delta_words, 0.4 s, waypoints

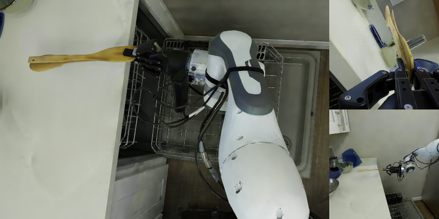R -299 772 222, -97 -4 22, 14 -89 43, 12. Camera 856, -25 96 9, 97 25 0

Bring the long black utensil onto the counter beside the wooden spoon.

R right 8 up 12 near 6 tipnear 22 cw 3 tipleft 4 close 12
